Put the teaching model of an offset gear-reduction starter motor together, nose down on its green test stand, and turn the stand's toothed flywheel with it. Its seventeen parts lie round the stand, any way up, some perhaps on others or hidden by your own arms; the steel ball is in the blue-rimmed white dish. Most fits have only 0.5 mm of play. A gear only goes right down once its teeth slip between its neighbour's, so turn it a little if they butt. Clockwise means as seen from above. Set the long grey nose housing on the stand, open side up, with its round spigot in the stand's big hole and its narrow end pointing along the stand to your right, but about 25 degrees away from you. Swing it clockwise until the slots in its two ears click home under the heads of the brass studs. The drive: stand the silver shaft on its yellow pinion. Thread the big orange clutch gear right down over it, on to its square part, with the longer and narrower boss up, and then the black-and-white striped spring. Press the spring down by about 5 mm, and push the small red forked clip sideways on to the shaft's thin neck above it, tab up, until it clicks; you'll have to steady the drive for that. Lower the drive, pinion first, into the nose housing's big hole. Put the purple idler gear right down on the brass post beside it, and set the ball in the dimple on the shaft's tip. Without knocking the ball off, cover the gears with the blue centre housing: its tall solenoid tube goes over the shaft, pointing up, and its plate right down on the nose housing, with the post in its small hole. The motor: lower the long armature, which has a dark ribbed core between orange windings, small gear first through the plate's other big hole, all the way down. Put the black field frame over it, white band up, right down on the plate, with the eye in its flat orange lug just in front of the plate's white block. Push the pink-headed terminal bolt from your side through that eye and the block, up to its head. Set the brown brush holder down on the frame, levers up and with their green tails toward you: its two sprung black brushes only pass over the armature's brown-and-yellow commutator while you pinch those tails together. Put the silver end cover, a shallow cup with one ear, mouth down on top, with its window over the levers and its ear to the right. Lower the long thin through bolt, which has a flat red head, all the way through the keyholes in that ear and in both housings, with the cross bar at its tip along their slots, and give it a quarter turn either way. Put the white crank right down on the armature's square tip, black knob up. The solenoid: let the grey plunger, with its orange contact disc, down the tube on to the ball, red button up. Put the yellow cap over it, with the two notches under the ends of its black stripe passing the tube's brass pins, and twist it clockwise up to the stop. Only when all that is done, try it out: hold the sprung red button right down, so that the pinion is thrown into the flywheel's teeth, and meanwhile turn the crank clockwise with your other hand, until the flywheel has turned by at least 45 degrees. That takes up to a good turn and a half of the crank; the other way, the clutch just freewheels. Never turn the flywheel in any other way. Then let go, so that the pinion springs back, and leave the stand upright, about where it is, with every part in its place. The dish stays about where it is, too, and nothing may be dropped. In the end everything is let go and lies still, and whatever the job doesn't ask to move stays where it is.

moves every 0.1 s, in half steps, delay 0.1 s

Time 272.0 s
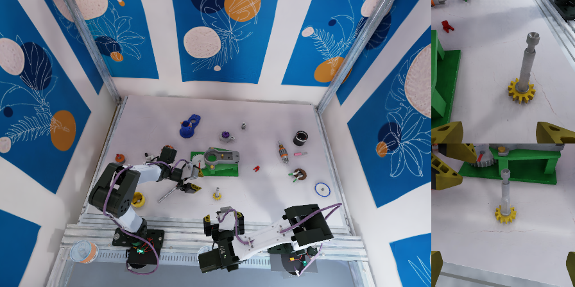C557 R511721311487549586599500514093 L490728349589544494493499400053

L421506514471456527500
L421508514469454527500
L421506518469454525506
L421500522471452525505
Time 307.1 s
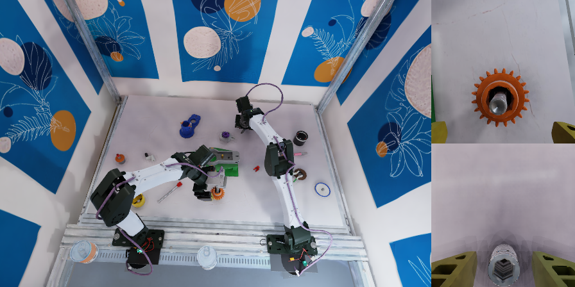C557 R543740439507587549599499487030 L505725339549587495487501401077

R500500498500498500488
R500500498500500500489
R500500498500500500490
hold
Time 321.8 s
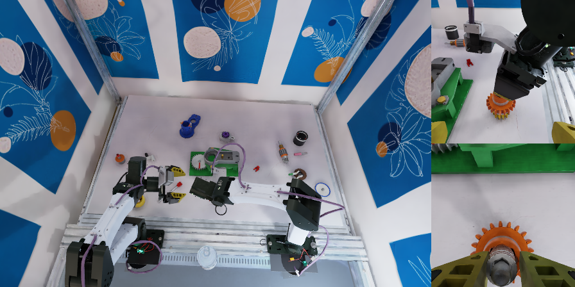C557 R507727340503587550600498498021 L477703335596524512512501401077

R500506496
R500504496
R500502496
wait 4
R500500500500500500540
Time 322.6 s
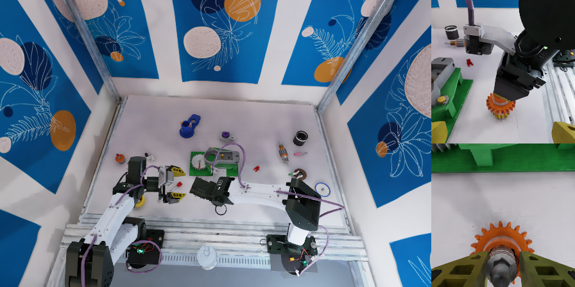C557 R507728340503587550600498498021 L477703335596524512512501401077

R500500500500500500540
R500498502504500500528
R500488508506500500505
R498486508508502502500
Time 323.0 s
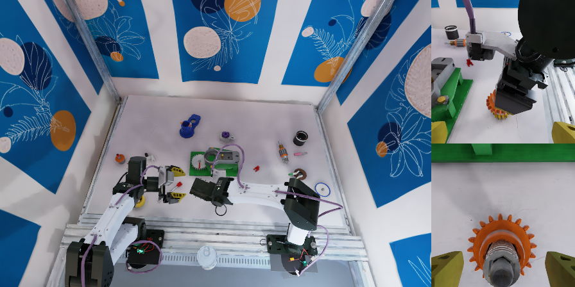C557 R507730338503589546600497499062 L477703335596524512512501401077

R500486510508502502500
R498486510508502502500
R500486510506502502500
R498488506
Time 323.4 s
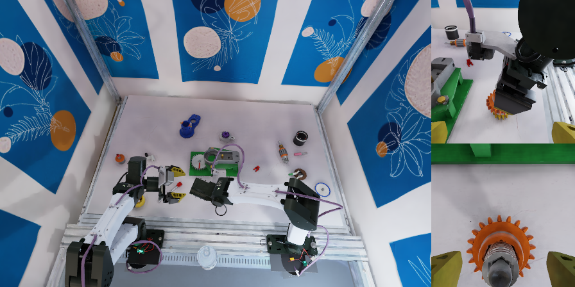C557 R508729339503588547600497499063 L477703335596524512512501401077

R498488504
R496490502
R496490502
R496490502
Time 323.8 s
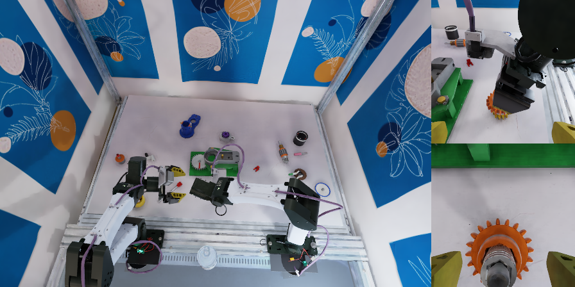C557 R508729339504587548600496498063 L477703335596524512512501401077

R496490502
R494492502
R494492500
R494492500
R496492500
R498494500
hold
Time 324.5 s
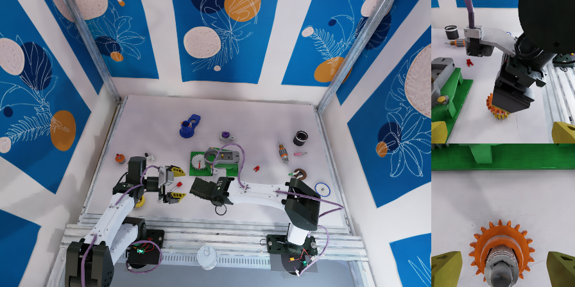C557 R507728339503587549600498498063 L477703335596524512512501401077

hold
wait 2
R507488488500502496500
R515474477500502492500
R523448469496504492500
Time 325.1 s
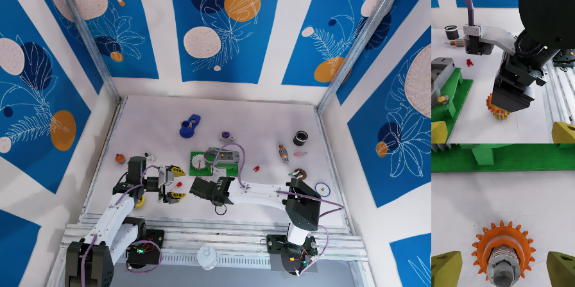C557 R507727340502587549600499497063 L477703335596524512512501401077

R530430459492502490500
R547416470482508493495
R561412483474510493495
R572428505464518500500
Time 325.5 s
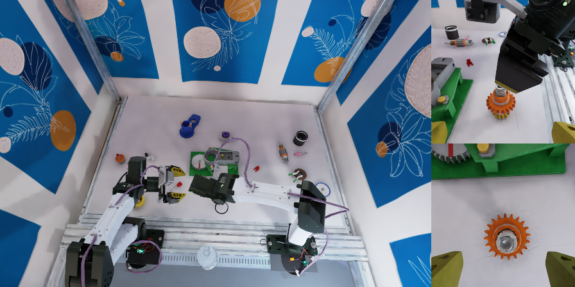C557 R507714337500588548600503496060 L477703335596524512512501401077

R579448524458524504500
R586478532454526506500
R583498526452524508500
R558510503462512504500
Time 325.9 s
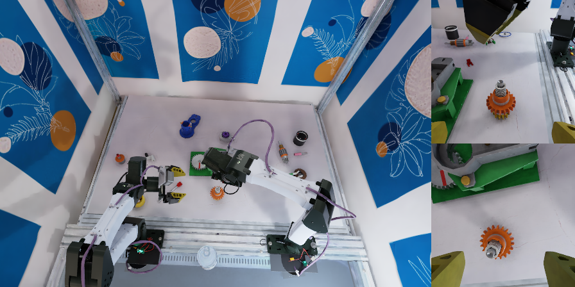C557 R517702346499593536597510478058 L477703335596524512512501401077

R552510502462510506500
R552508510460512510500
R544508508464510508500
R553514514462512508495
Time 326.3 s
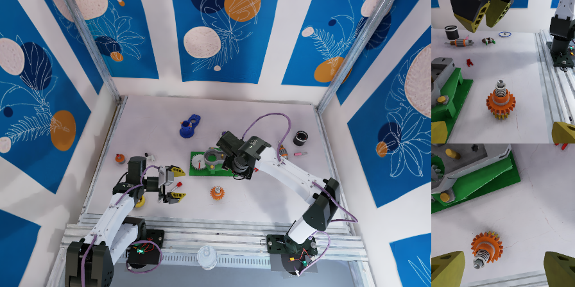C557 R526701352497597524593512464058 L477703335596524512512501401077

R551522514458512510495
R538526506462508508500
R543536516460512508500
R541544516457512512500
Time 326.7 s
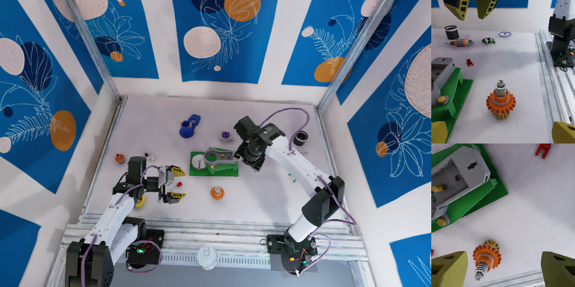C557 R536700360493599515586513451054 L477703335596524512512501401077

R533542511460510512500
R539550518462512512500
R533554517463512514500
R529556519463510516500
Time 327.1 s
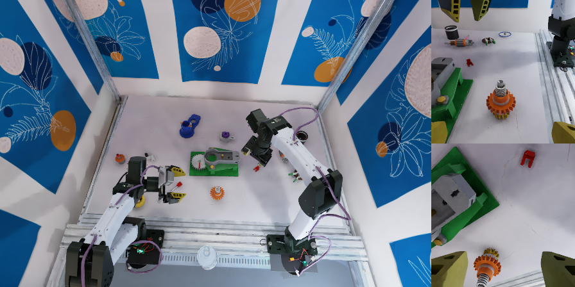C557 R543704366489599506580512441054 L477703335596524512512501401077

R533566523465512516500
R531572519465512518500
R529578523467512518500
R517564515473508515500
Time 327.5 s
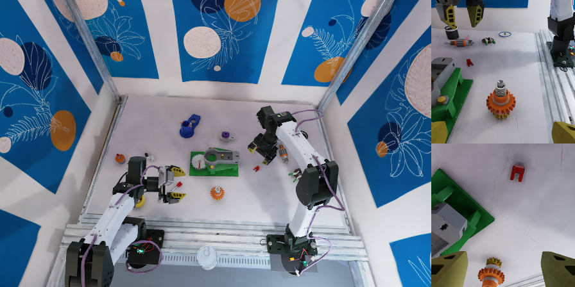C557 R551711372485599496573508432054 L477703335596524512512501401077

R513564513477506515500
R511560512479506515500
R515562513479508515495
R508556508481506513500
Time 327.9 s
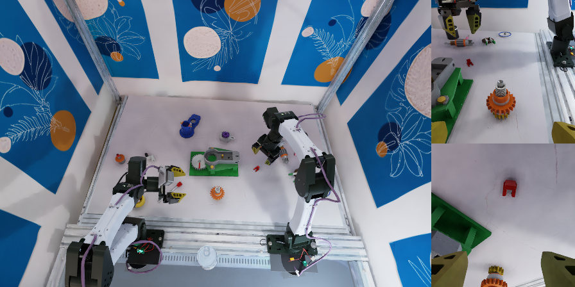C557 R556719375481598490567505426053 L477703335596524512512501401077

R504550504481504513500
R500544502483502513500
R502546502483502513500
R502544500482502511500
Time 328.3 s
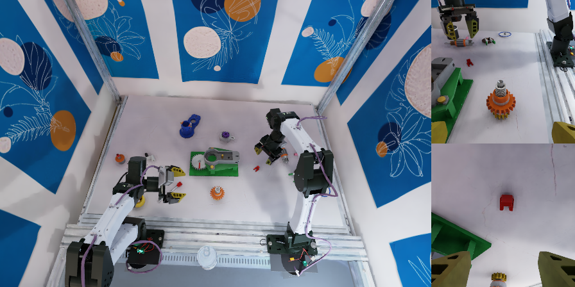C557 R559724378479597486564503423050 L477703335596524512512501401077

R500540498482502511500
R498538498484502511500
R500538496484502511500
R502538496482502511500
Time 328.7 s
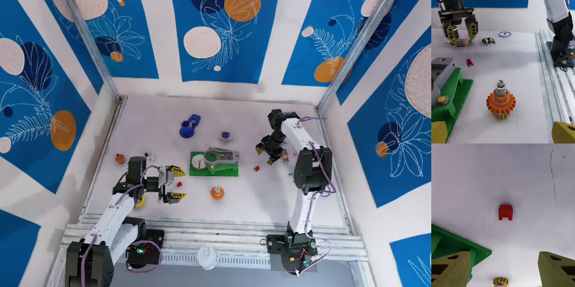C557 R561726379478596485562502422050 L477703335596524512512501401077

R500536494482502511500
R496532492484500511500
R491528486484498511500
R489524486486498511500
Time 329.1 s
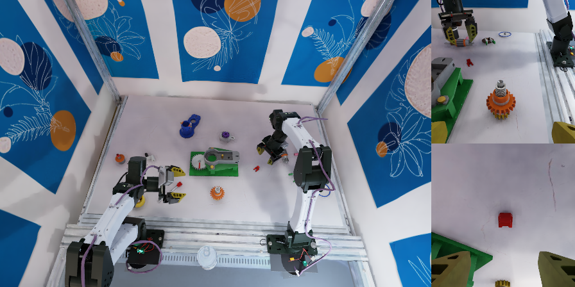C557 R562728380478596484561501421050 L477703335596524512512501401077

R489524486486498511500
R489524486486498511500
R491522486488498509500
R495514488490500506500
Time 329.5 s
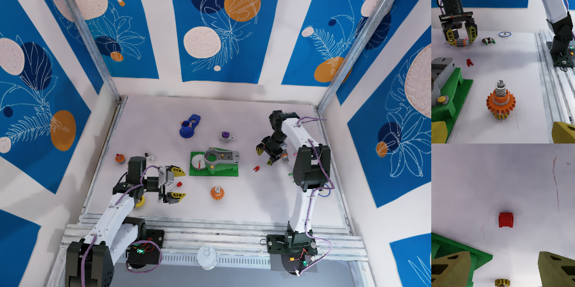C557 R561730380475595481561501421050 L477703335596524512512501401077

R498506490494500504500
R500502490
R502502490
R502504490
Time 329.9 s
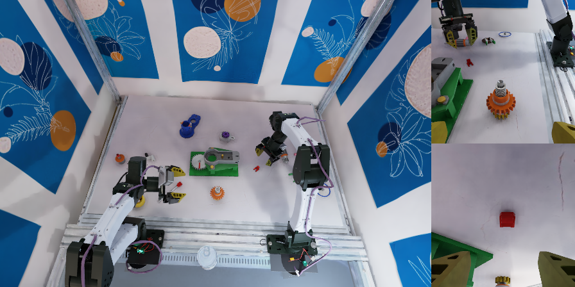C557 R560730380473594480562501421050 L477703335596524512512501401077

R502504490
R502504490
R502504490
R502502492
R502500494
R502500496
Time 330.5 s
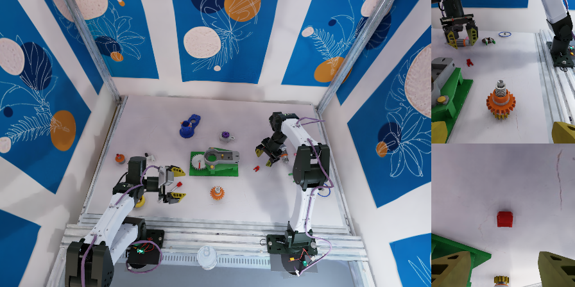C557 R561731379473594479562500421049 L477703335596524512512501401077

hold
hold
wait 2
R494520496
R488536493
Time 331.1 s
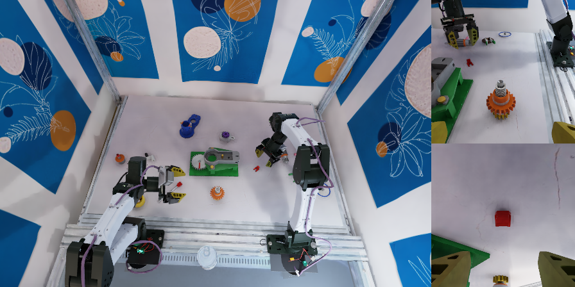C557 R561731378473594478562499421049 L477703335596524512512501401077

R484544495
R480540511508502500500
R479532521512502501500
R479524523512502501500
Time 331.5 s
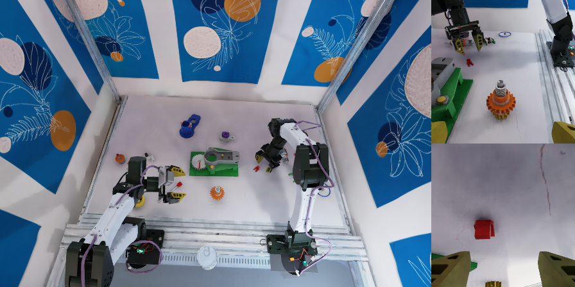C557 R561738374473593474561495421049 L477703335596524512512501401077

R479522521512502501500
R479522521510502502500
R477524519510500502500
R477522519510500502500
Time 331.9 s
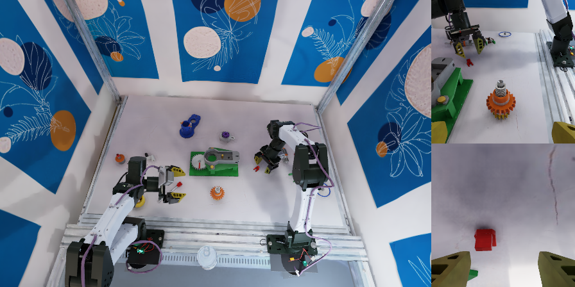C557 R560740374473593475561496421049 L477703335596524512512501401077

R477524515508500502500
R479522515508502502500
R481518517508502502500
R481512519508502502500
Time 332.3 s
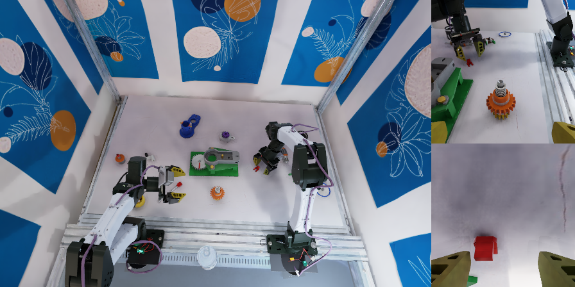C557 R559742373473593475561496421049 L477703335596524512512501401077

R483508519508500502500
R483508519508500502500
R483506519508500502500
R483506519508500502500
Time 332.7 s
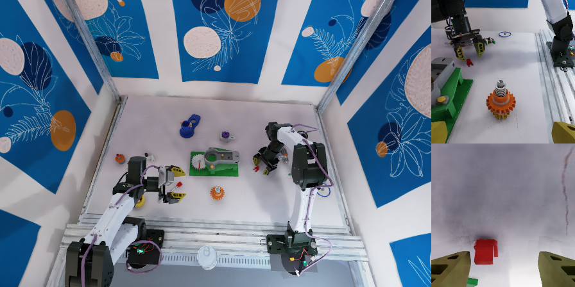C557 R559743374473593475561496421049 L477703335596524512512501401077

R485504515506500502500
R491502512
R496500508
R498498506
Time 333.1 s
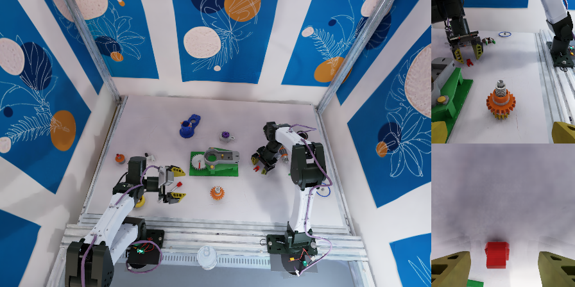C557 R557744375473594477561498421049 L477703335596524512512501401077

R498498504
hold
hold
hold
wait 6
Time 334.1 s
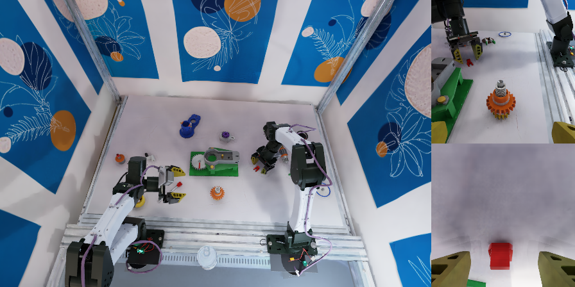C557 R557744376473594478561499421049 L477703335596524512512501401077

hold
R500498498500500500460
R500498498500500500460
R500500498500500500470
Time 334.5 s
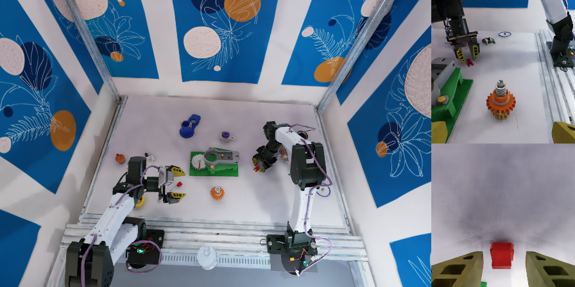C557 R557744376473594478561499421021 L477703335596524512512501401077

R500500498500500500488
R500498498500500500489
R500500498500500500489
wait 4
R501476488496500498490 L507524512497490514500
R501450478490500498490 L515548523491482528500
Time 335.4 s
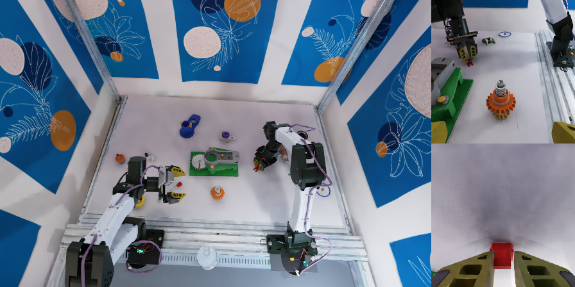C557 R557744376473594478561499421012 L477703335596524512512501401077

R483428471492502498490 L527570525490476539500
R467410469498502498490 L533582527488474543500
R467420471 L521566527492474534500
R458422466 L518558533495468530500
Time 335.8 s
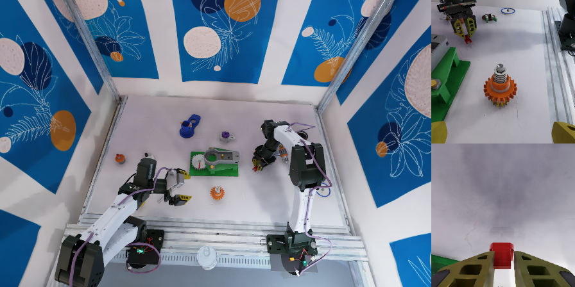C557 R554738373474593476561497421012 L482712335591540514516498401077

R454430460500502500490 L520554533501462528500
R452436456 L523546527503466526500
R446436448 L525538531507458520505
R445438444498502500490 L526530535511452516505
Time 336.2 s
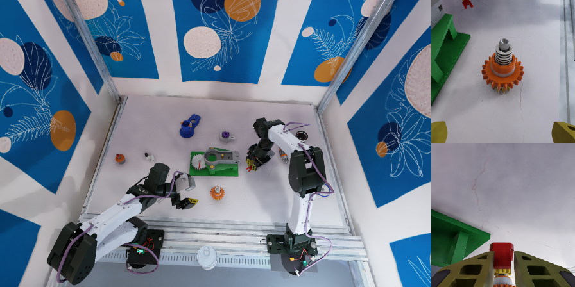C557 R544730368474594477563498422012 L487723335580556521527498404079

R449442446496502500490 L527524531513452511500
R447442442496500498490 L529512523516452503500
R447444440 L531502517518450497500
R449442446498500498490 L530496509520454491500
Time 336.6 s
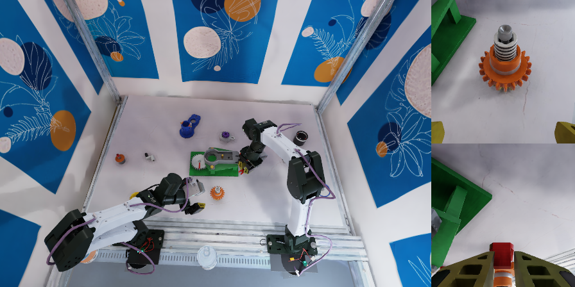C557 R533725360475593475565497424012 L493729332572561533539504408082

R450436452500500500490 L535492510519452481500
R454436458502500502490 L539490510521450473500
R473448469 L529480519519458473500
R475450469502500502490 L524474533519458467507
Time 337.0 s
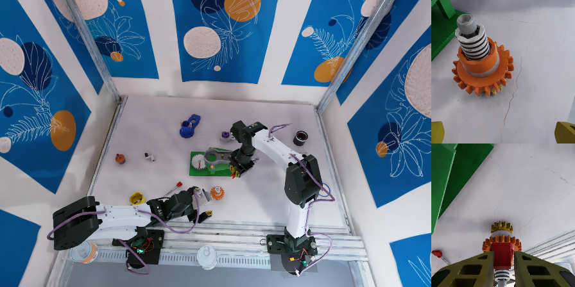C557 R524720354476593474568497426012 L499735326568560543548509413082

R479452473 L522468543516458463507
R475452473504498502490 L520480535515462467500
R481456477 L517474527513470469500
R487462481 L515464527515472467500
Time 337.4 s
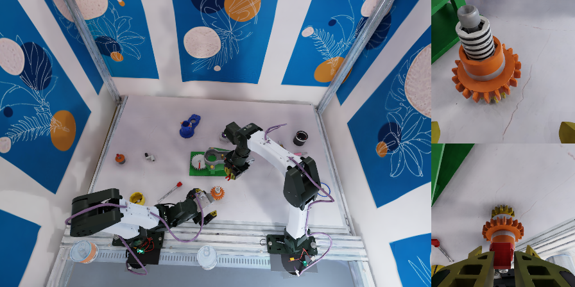C557 R519717351476594474569497428012 L500737329565554554559509420088

R489468482 L511464526513472467500
R491470484502500502490 L505470520511476471500
R489472484 L503472518509476474500
R489472488 L501472518509478474500
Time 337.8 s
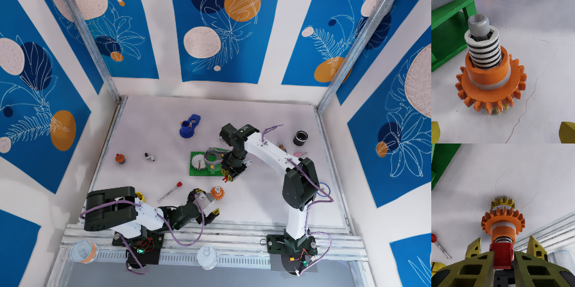C557 R517717349477594473569497428012 L502736331564547561566506425088

R489474486 L503476518509478476500
R489476488 L499478516509480478500
R494476492 L499474514507482480500
R496476498 L499472514507486482500
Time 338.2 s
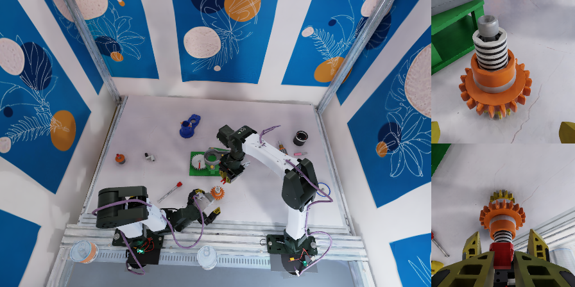C557 R515717347477593473570496428012 L502737332563542565571504429088

R500476500504500504490 L499474512505488484500
R500476502504500504490 L496480510505490488500
R500476502504500504490 L494484508506490490500
R500476502504500504490 L496486506504492492500
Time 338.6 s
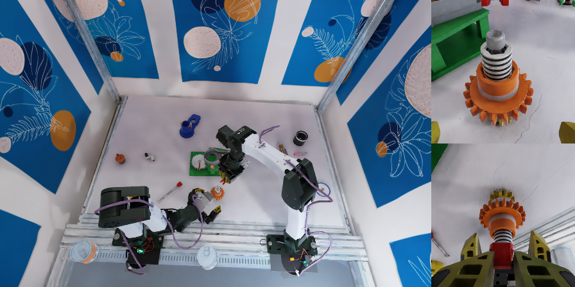C557 R514716347477594473570496428012 L502735333563538567573501431088

R502480500 L498490504502494496500
R504484496 L498494504
R504488496
R504492498
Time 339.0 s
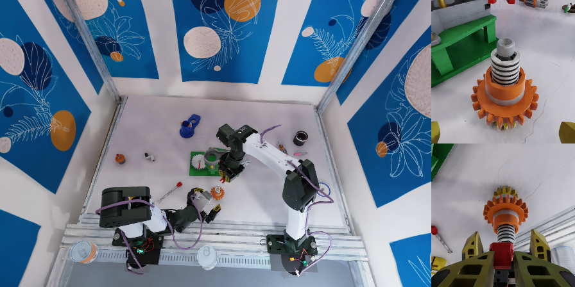C557 R514714347476594474570498428012 L502734333562536570575501434088

hold
hold
hold
hold
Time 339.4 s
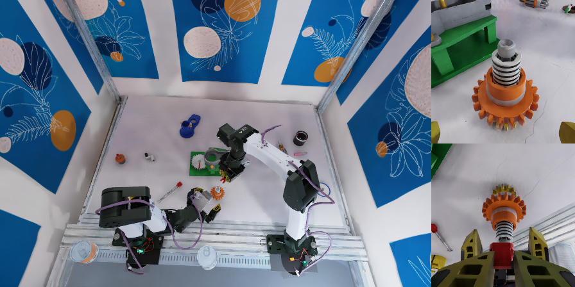C557 R514713347476594474570498428012 L502733333562536570575500434088

hold
hold
hold
hold
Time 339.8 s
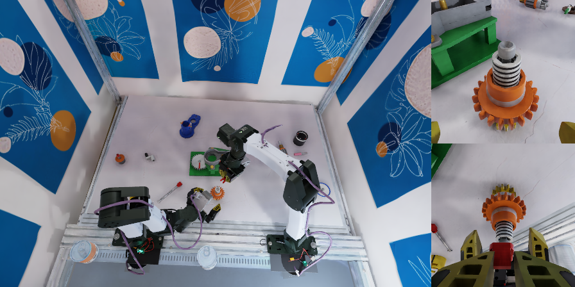C557 R514713347476594474570498428012 L502733333561536570575501434088

hold
L504498500
L504498500
L504498500
L515502513
L523508523
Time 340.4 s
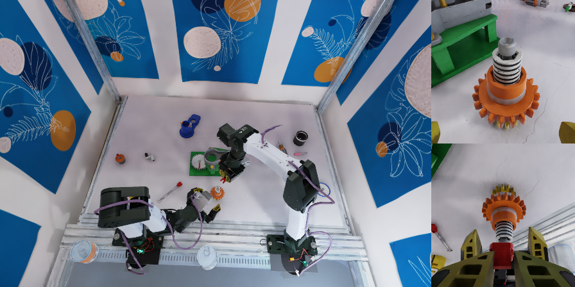C557 R514713347476594474570498428012 L502733333561536570575501434088

L529512529
L527512529
L527506523504504496500
L523500515504506496500
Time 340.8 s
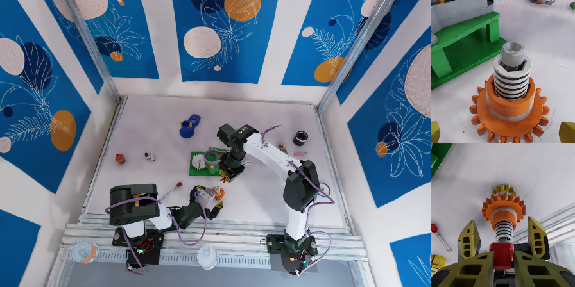C557 R514713347476594474570498428012 L505736338560538571576500436088

L519502511504506496500
L519498513504504496500
L519502515504504498500
L519504517504504500500
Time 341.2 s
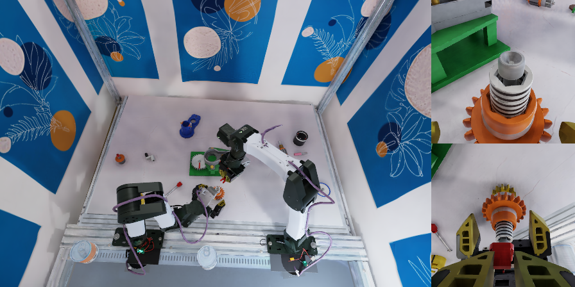C557 R514713347476594474570498428012 L507736339561537571576499435088

L517504515
L512504509
L508502506
L506502504
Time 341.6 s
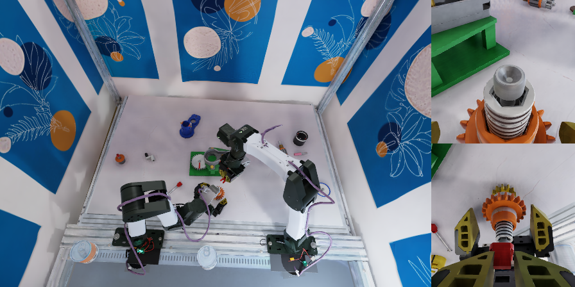C557 R514713347476594474570498428012 L509737341561537570576499435088

L504502504
L504502504
L504502504
L504502504
L504500502
